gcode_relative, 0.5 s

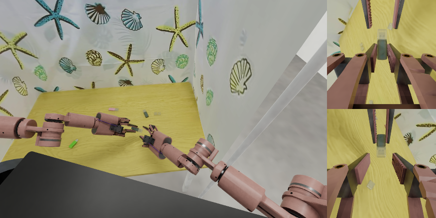R 413 206 88, 52 68 -51, 78 -13 61, 41. L 420 262 91, 47 -52 -71, -78 13 -62, 19. Base. Head 15 50. Camera 59 18 728, 62 16 -77, 25 -97 0

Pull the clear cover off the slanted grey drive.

T1 G91 G1 X3.0 Y16.4 Z2.4 A0.1 B-0.1 C-0.2 S10.9
T2 G91 G1 X0.4 Y1.3 Z-0.8 A0.0 B0.0 C0.0 S13.3
